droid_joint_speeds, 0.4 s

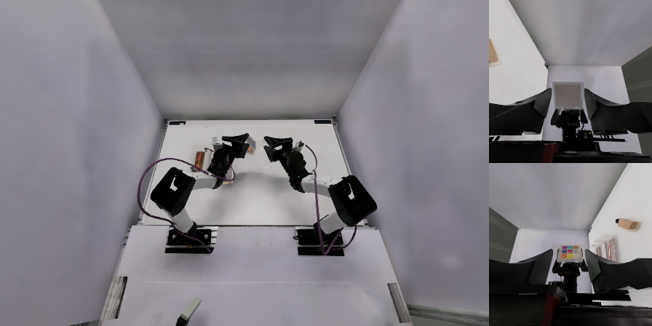R joints 30 87 35 52 8 88, 383 -69 234, 93 37 0, 2 -3 -100, 70. L joints -32 97 41 57 -9 -92, 404 37 230, 92 -40 3, -1 4 100, 71. Camera -196 25 966, 54 2 -84, 0 -100 -2

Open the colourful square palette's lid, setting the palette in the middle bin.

[0.01, 0.00, 0.00, -0.02, 0.03, -0.01, 0.64, 0.01, 0.00, 0.00, -0.01, 0.02, 0.00, 0.00]
